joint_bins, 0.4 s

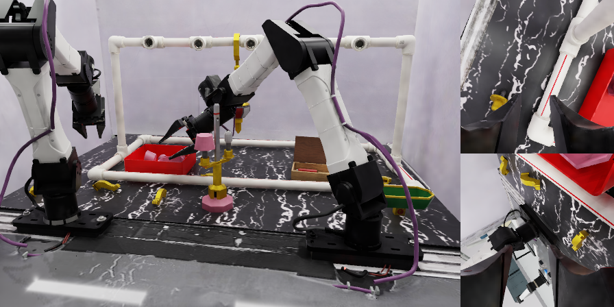R joints 47 121 84 -12 -43 63, 243 148 112, -15 81 -56, -7 -57 -82, 46. L joints 17 75 46 -15 -4 -5, 329 414 119, 67 27 -69, 39 -92 2, 37. Camera -589 -155 383, 94 15 -31, 16 -99 0

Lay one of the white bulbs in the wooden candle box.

84 96 77 126 89 164 125 128 128 128 128 128 128 103
